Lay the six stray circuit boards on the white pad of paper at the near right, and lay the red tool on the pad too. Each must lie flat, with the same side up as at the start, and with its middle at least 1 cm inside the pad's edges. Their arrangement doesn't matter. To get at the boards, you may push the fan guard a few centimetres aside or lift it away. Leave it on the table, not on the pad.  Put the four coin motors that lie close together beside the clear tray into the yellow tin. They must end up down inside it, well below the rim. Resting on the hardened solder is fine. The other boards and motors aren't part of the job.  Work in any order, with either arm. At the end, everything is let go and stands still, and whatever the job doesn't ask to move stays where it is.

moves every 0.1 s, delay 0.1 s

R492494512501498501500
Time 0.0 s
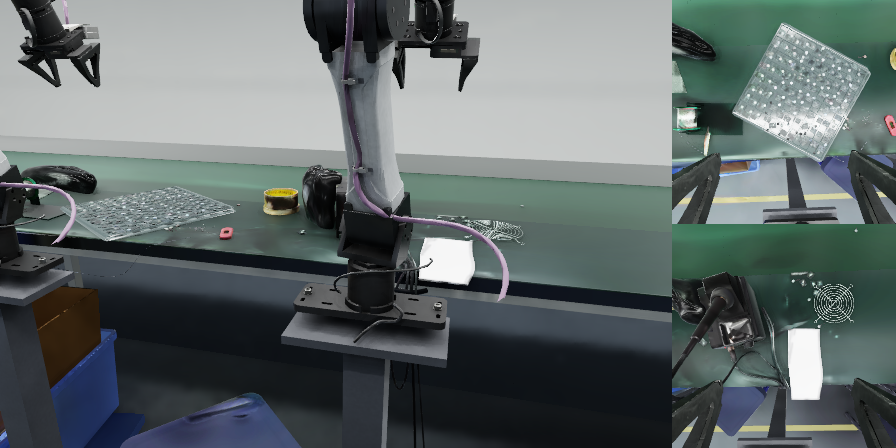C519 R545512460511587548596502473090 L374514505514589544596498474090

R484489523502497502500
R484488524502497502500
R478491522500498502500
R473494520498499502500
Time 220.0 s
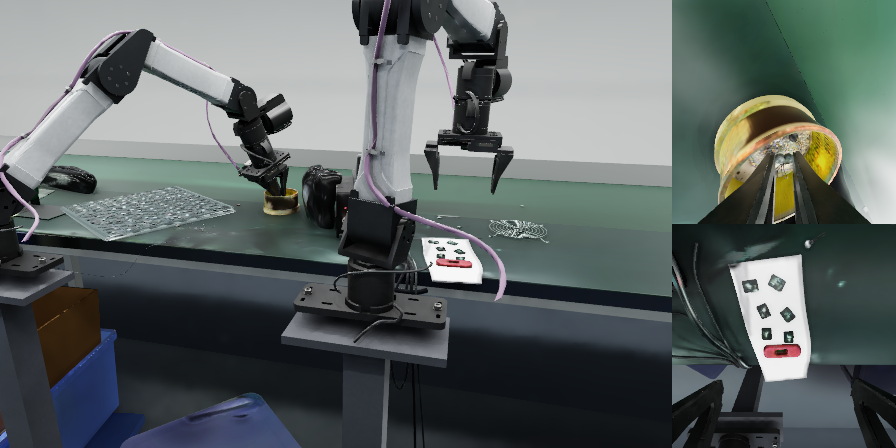C519 R561555454499600500597501475089 L473578527530591527564460565012

hold
hold
L499499500500500500514
L500499500500500500509
L500499500500500500506
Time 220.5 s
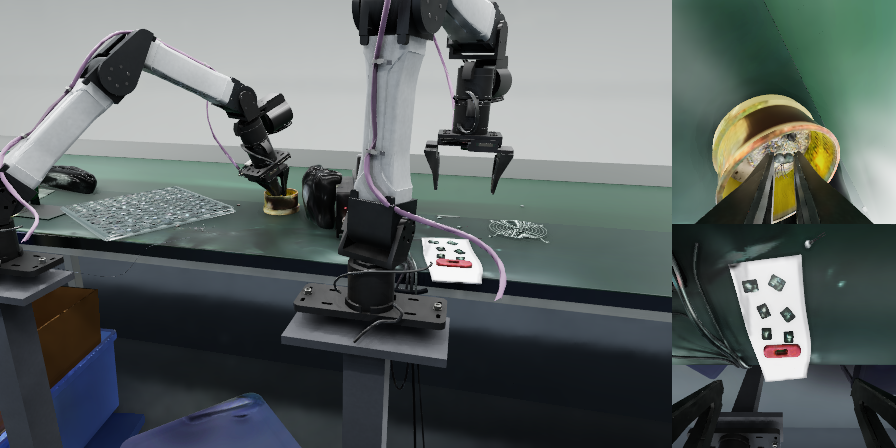C519 R561555454499600500597501475089 L473578527530591527564460565018

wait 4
L501491501501500498500
L502482502502500497500
L500468501502500497500
L498454500502500497500
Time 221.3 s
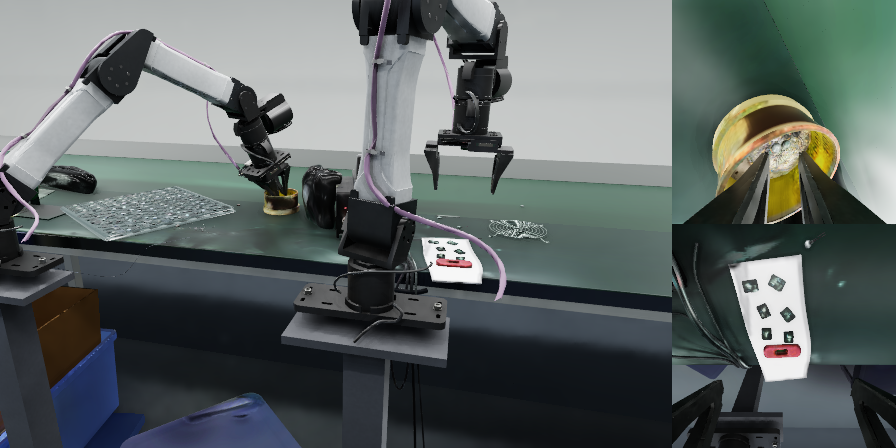C519 R561555454499600500597501475089 L473578527530591527564460565020

L495433498502500497500
L494413498504500496500
L495424499504500495500
L481445491501500499500
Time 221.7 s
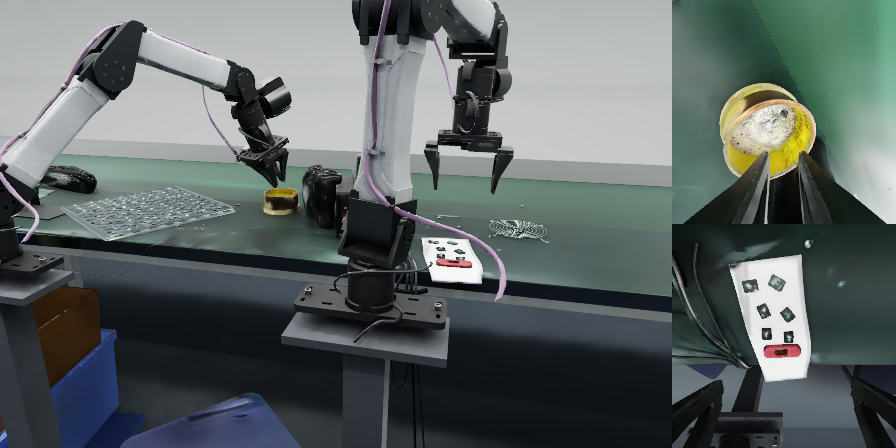C519 R561555454499600500597501475089 L472563527532590528563458565020

L467470482497500503500
L460485477495500506500
L457490475494501507500
L457490479495501506500
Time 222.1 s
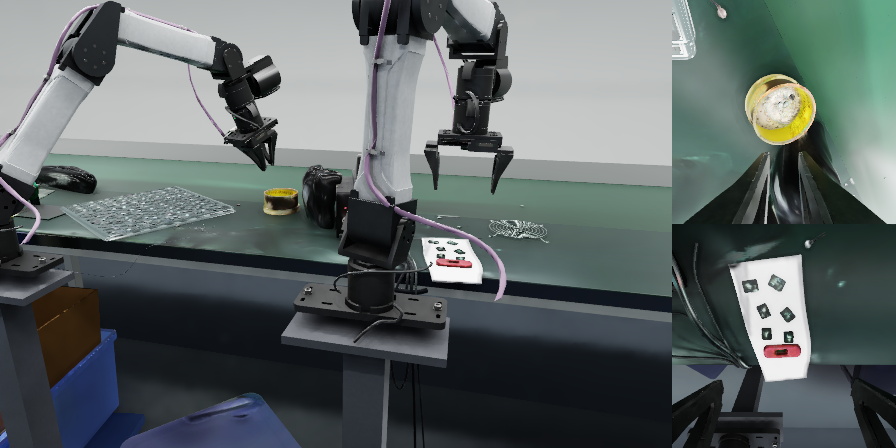C519 R561555454499600500597501475089 L464559520527593524565464567020

L457491480495501506500
L456494479494501506500
L457495478494502506500
L457496477494502507500
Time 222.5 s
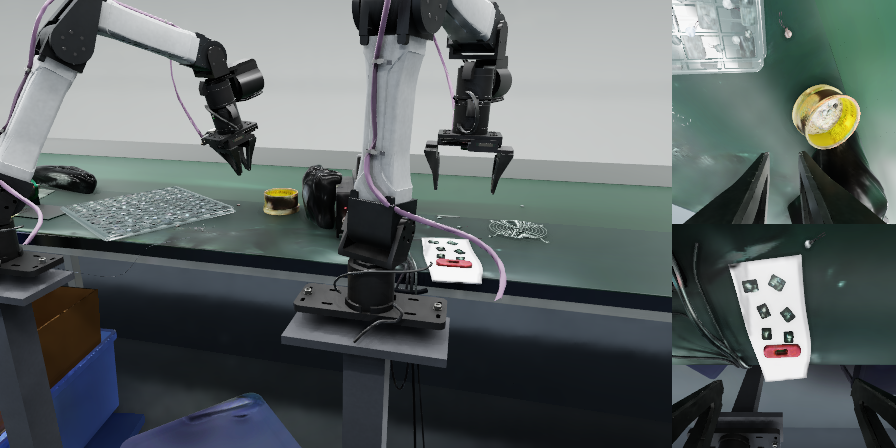C519 R561555454499600500597501475089 L451561513518597518567475569020

L457496477494502507506
L457496477494502507506
L456496477494502507500
L456501477494502506500
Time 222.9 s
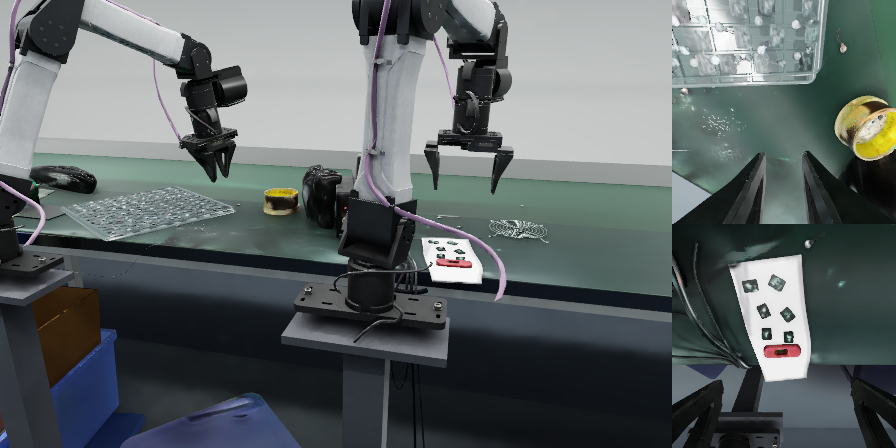C519 R561555454499600500597501475089 L439563506510599511569485570025

L457505477494502506500
L460509478494502506500
L469514484497502503500
L478517489
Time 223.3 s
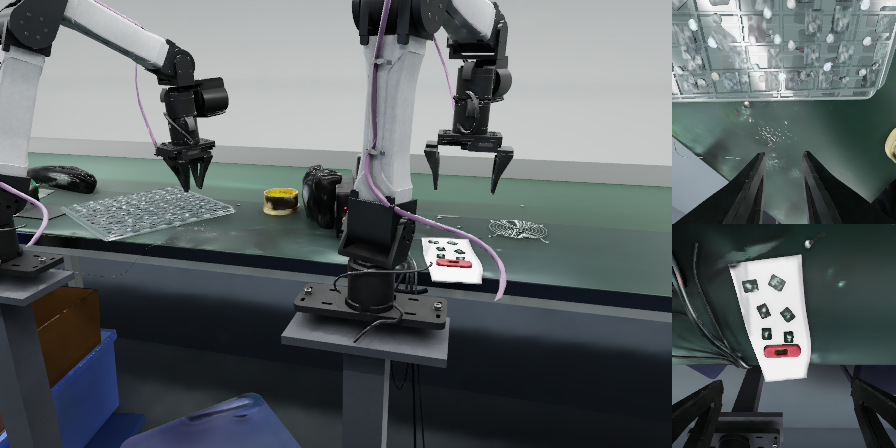C519 R561555454499600500597501475089 L427568499503600504570495571025

L486516495
L492512500502501497500
L496505504503501497500
L498503504503501497500
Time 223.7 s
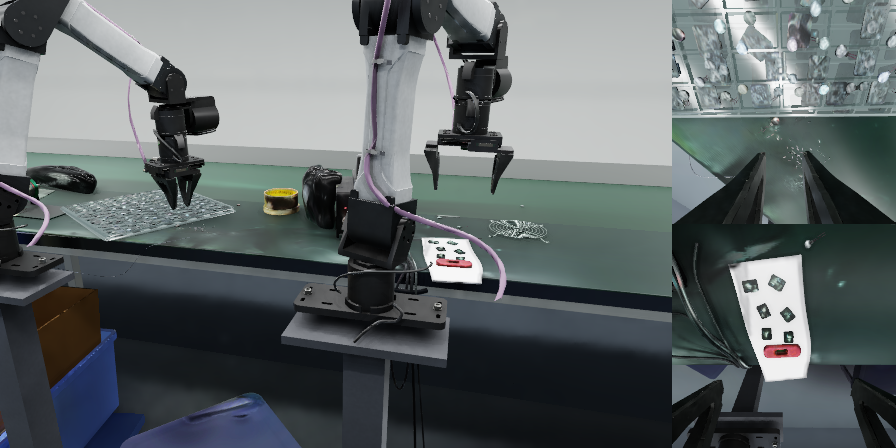C519 R561555454499600500597501475089 L423575496501600502571498571025

L499503504503501497500
L498504502
L497504502
L497503502
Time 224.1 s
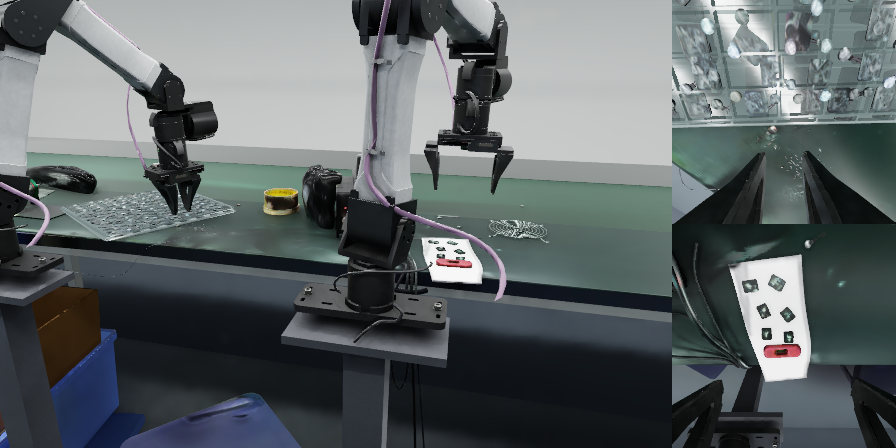C519 R561555454499600500597501475089 L423578497503600504571495571025

L497504502
L497505501
L496504501
L496502500
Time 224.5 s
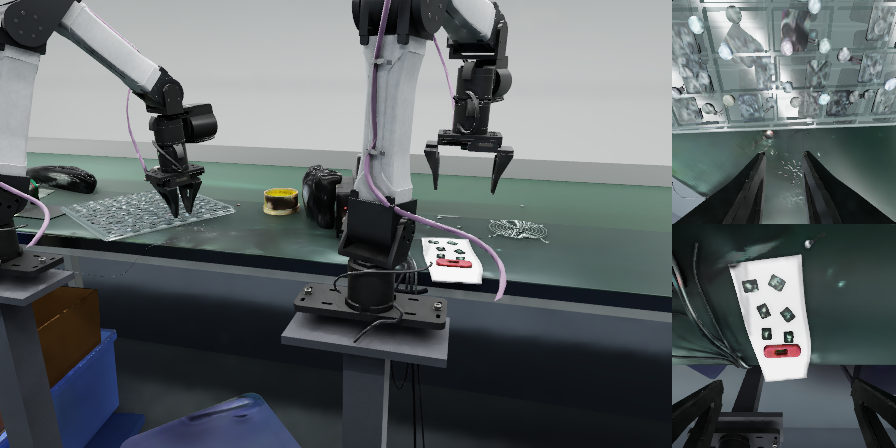C519 R561555454499600500597501475089 L423580498505600506571493570025

L495501500
L495501499
L494501499
L494501499
L495501498
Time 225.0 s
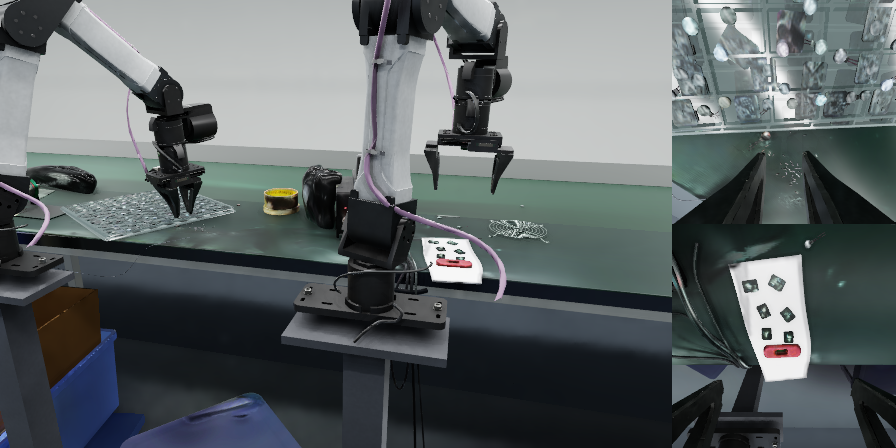C519 R561555454499600500597501475089 L423580498505600506571492570025

L497501498
L498500497
L498500498
L499500498
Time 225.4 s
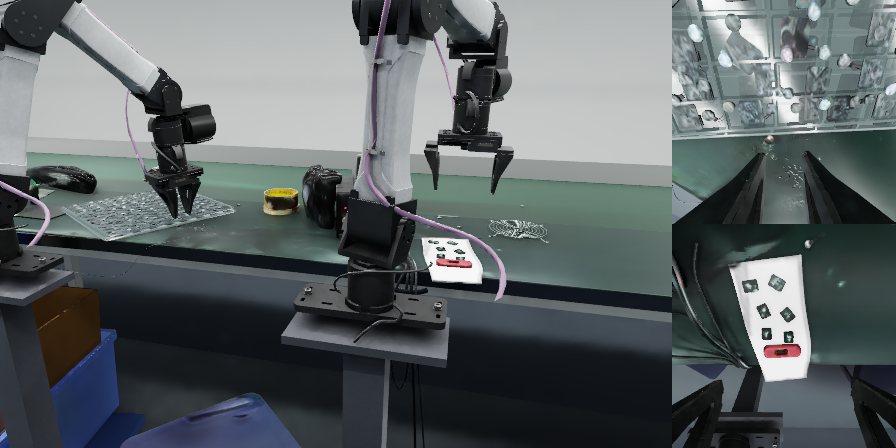C519 R561555454499600500597501475089 L422580498504600506571493570025

hold
hold
hold
hold
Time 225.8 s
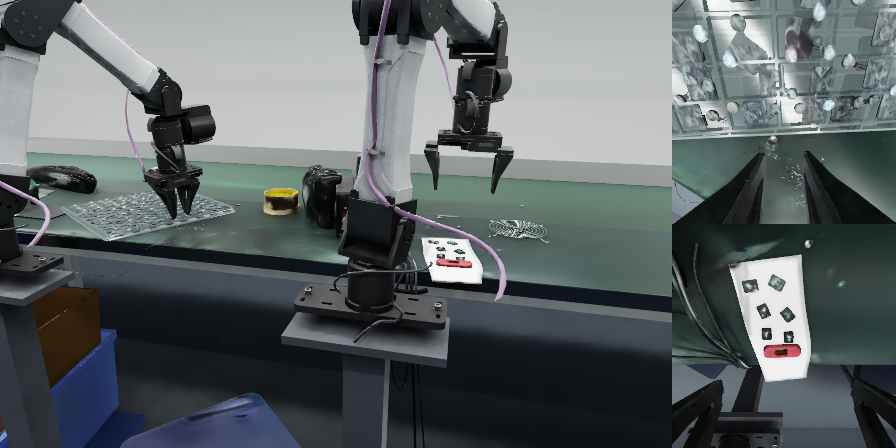C519 R561555454499600500597501475089 L422580497504600505571494570025

L500503499498500501500
L499507498497500502500
L498511497496500502500
L498511498497500502500
L499509499498500502500
L499509499498500502500
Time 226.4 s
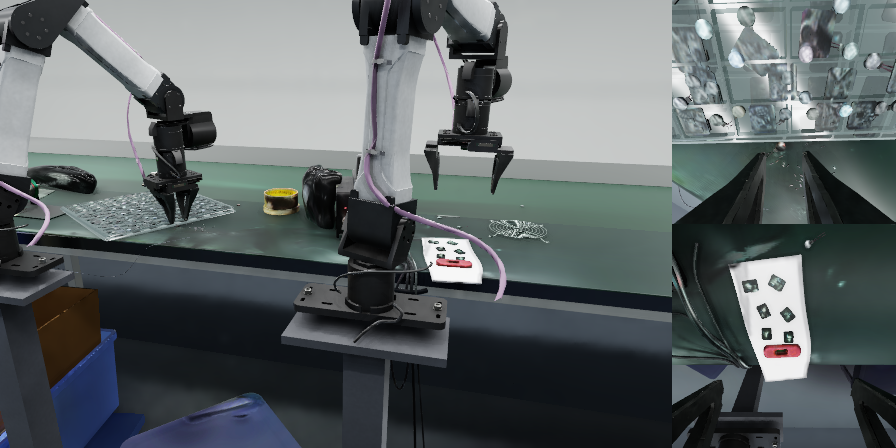C519 R561555454499600500597501475089 L421583496501600501571498570025

L499510498497500502500
L498510498497500502500
L499508499
L500505500
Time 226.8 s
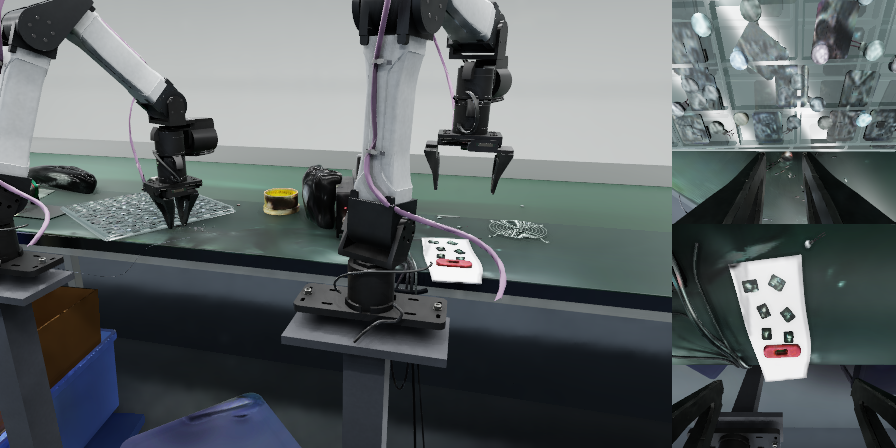C519 R561555454499600500597501475089 L420585496499600499571501570025

L500504500
L500504500
L500504500
L500504500499500501495
L500504500499500501495
L500504500499500501490
L499504499499500501490
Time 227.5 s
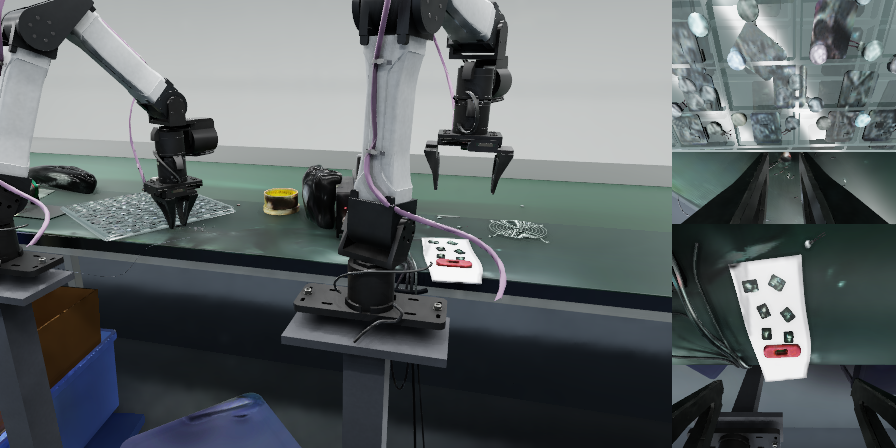C519 R561555454499600500597501475089 L421585496500600500571501570018

L498504498499500501491
L497504497498500502493
L497504496498500502495
L497504496498500502495
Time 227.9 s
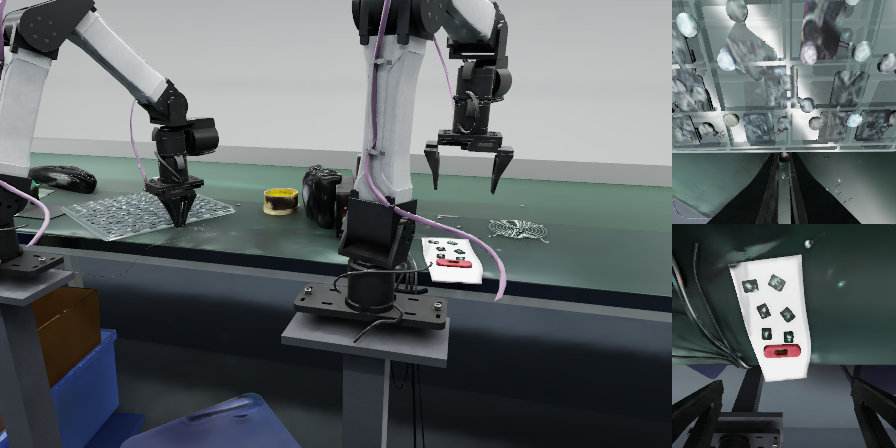C519 R561555454499600500597501475089 L421586496500600500571500570006

L497504496498500502495
L496504496498500502495
L496504496498500502505
L496504496
L497504496
L497504496
L496504496
L496504496
L497504496
L496504496
L499493500501500499490
L502483503504500497494
L509471507505500495495
L516460511506500494495
L531446521509500491495
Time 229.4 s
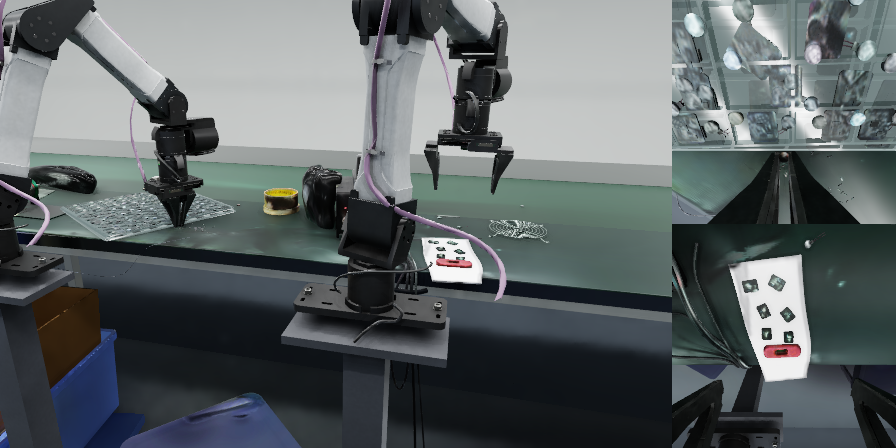C519 R561555454499600500597501475089 L421584496500600499571501570006

L544438528512500488495
L547445528512500487495
L546458522510500489495
L542470518507499491495
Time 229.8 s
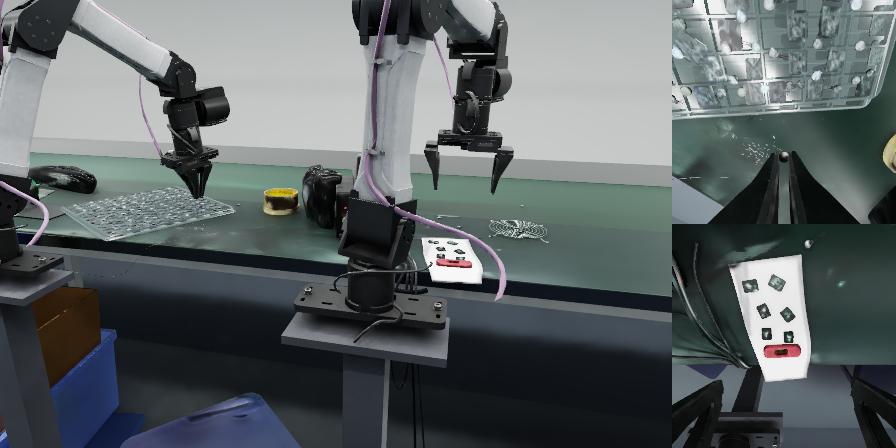C519 R561555454499600500597501475089 L432570505509599509571487569006

L542481520506498492495
L544487522507498491495
L546488523507499490495
L549487524508499489495
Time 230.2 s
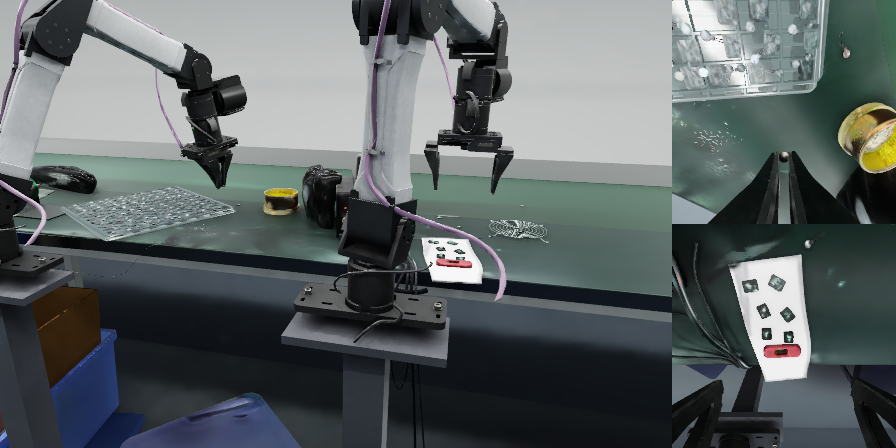C519 R561555454499600500597501475089 L444568511514598513571481568006

L552484527509499488495
L552484527510499488495
L553485527510499487495
L553487527510499487495
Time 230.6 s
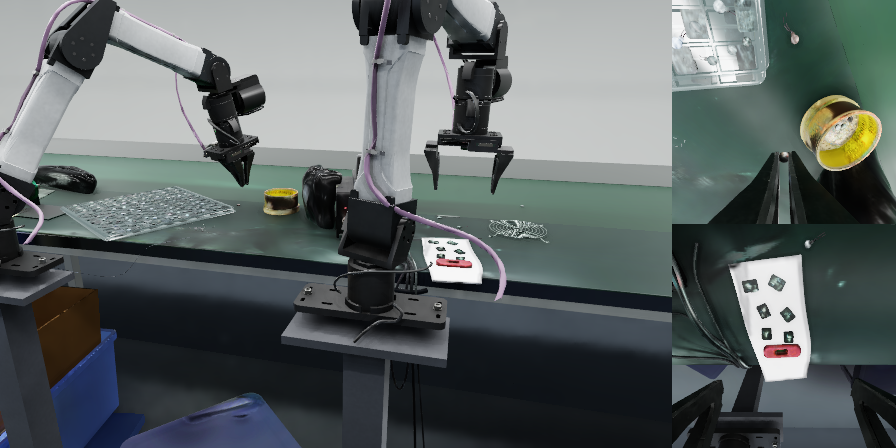C519 R561555454499600500597501475089 L455568518520596517569474567006

L552487527510499488495
L546496523509499490495
L538501518507499491495
L531505513506498493495
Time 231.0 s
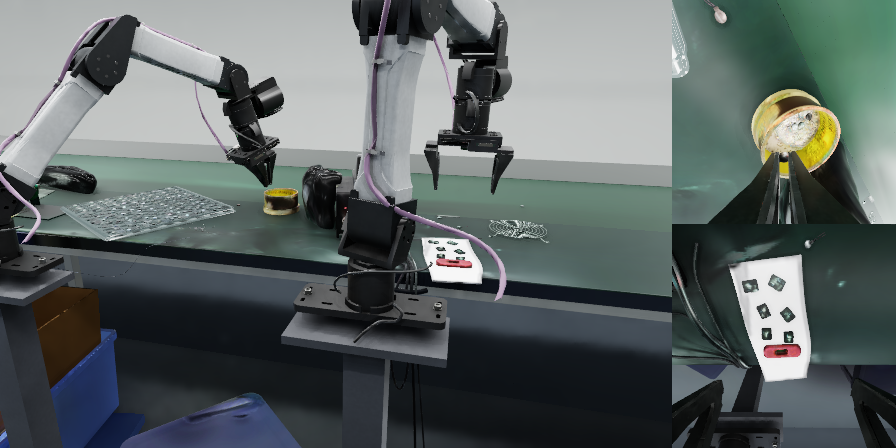C519 R561555454499600500597501475089 L467570524526594522568466565006

L527503512505498494495
L525495511506498493495
L522491510507499493495
L519490508507499493495
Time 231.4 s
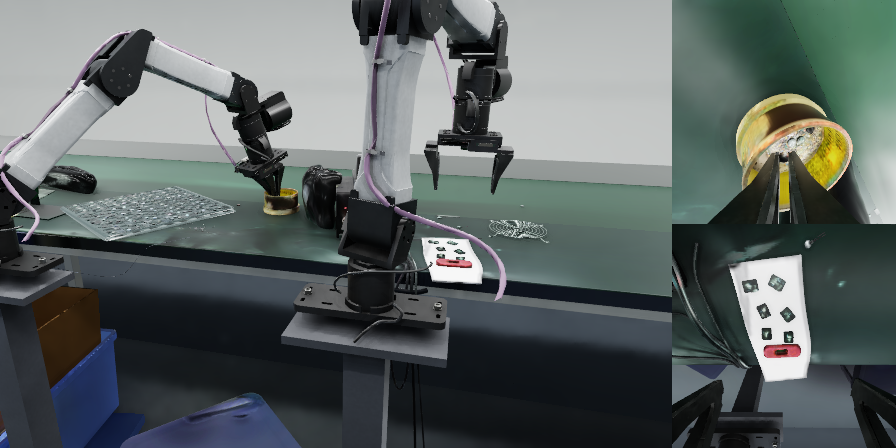C519 R561555454499600500597501475089 L470577526526594521567467566006

L518492508506499494495
L516496506505499495495
L515499504505499496495
L515498505505499495495
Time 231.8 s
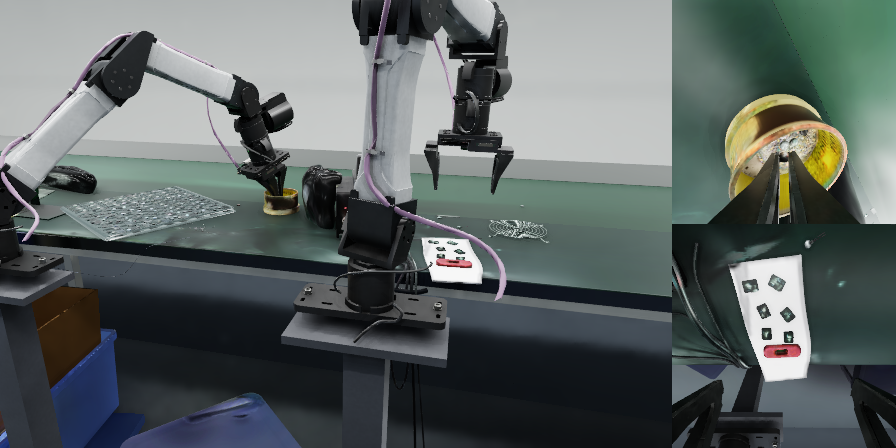C519 R561555454499600500597501475089 L472579527527594522567465566006

L515497504505499495495
L513496504505499496495
L512496503504499496495
L511494503504499496495
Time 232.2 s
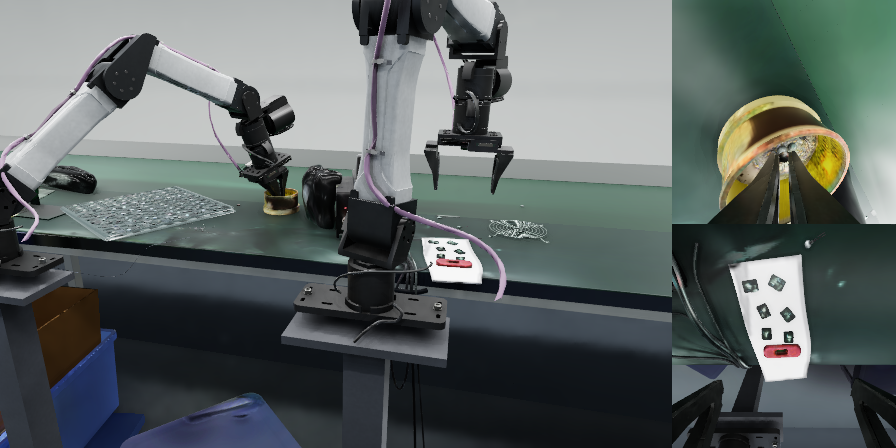C519 R561555454499600500597501475089 L473580527528593523566464565006

L511493503504499496495
L511493502504499496495
L511493502504499496495
L509493502503499497495
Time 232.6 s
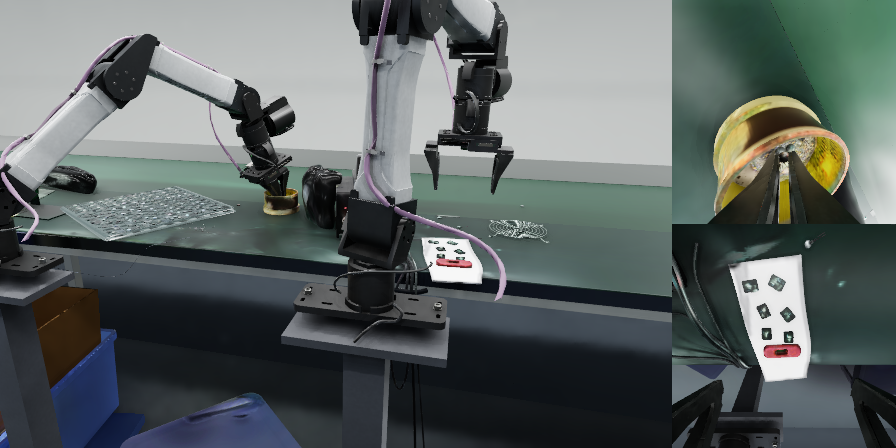C519 R561555454499600500597501475089 L474580527529593524566462565006

L507493502503500498495
L504493503
L502494503
L501494502
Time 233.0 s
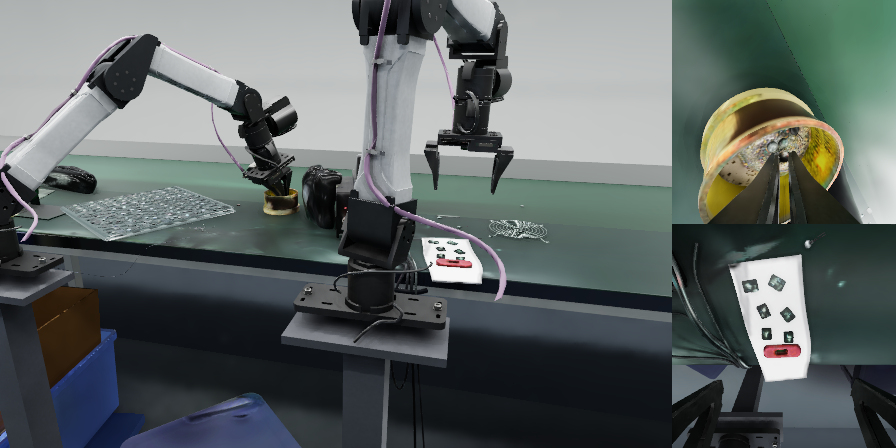C519 R561555454499600500597501475089 L475580527530592526565460565006

L501495502
L501495501
L501495501
L501495501
L501495501
L501495501
L501495501
L501496501
L500497500
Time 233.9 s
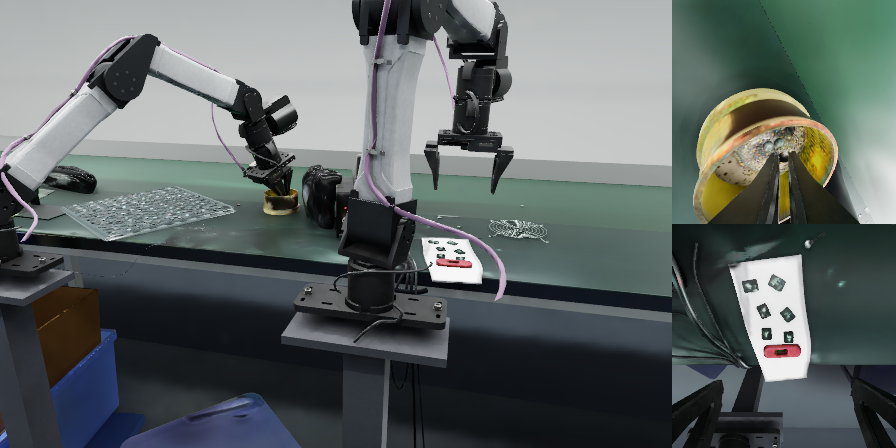C519 R561555454499600500597501475089 L475579528530592527565460564006

L500498500
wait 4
L500499500500500500514
L500499500500500500510
L500499500500500499507
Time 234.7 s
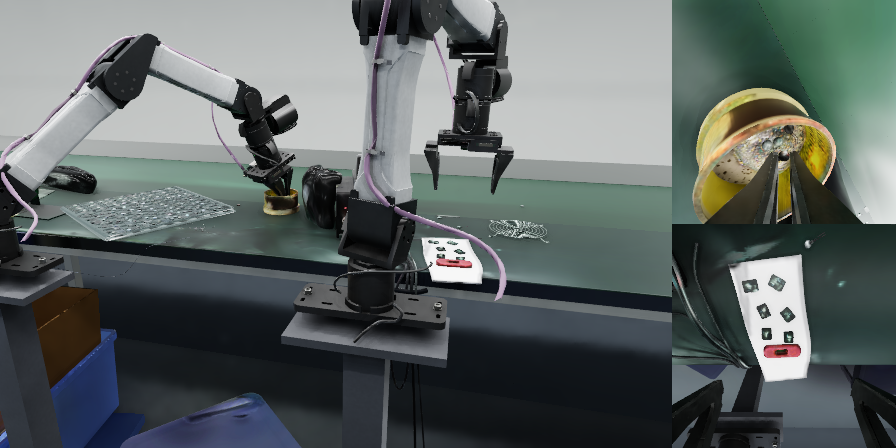C519 R561555454499600500597501475089 L475579528530592527565460564017

hold
hold
hold
hold
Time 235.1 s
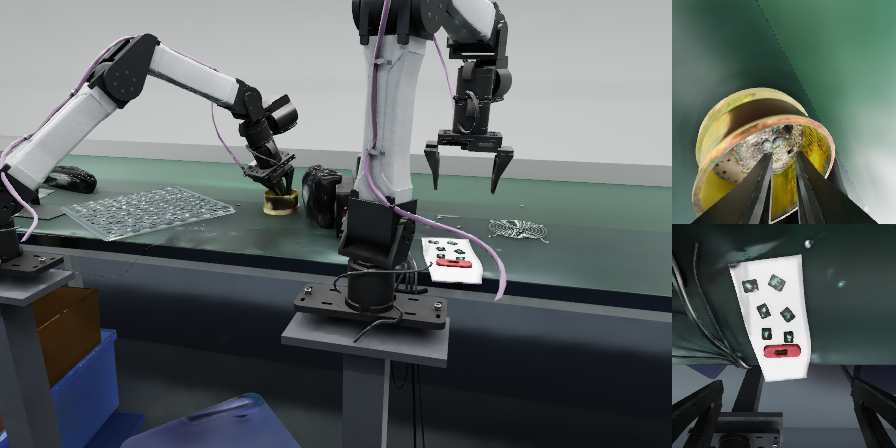C519 R561555454499600500597501475089 L475579528530592527565460564015

L500491501501500498500
L501483501502500497500
L502469501
L501460500
